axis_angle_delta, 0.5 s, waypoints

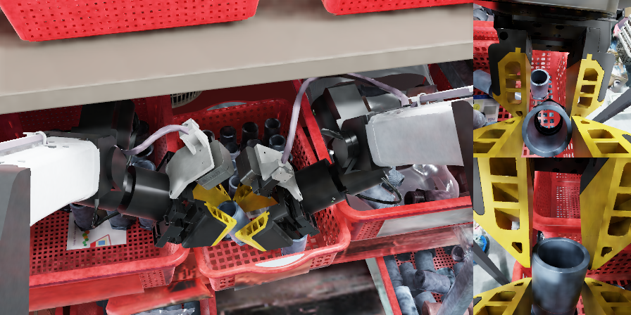R 352 -33 129, 1 88 -48, 100 1 5, 34. L 353 -10 153, -1 -85 -52, -100 -3 6, 32. Camera -76 50 738, 66 -12 -74, -17 -98 0

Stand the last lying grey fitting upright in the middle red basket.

right position: 0.2 -0.3 0.2; rotation: 0.40 -0.78 0.48 0.2; gripper: 5.0
left position: 0.1 0.2 0.1; rotation: -0.13 -0.99 -0.06 0.5; gripper: 1.9
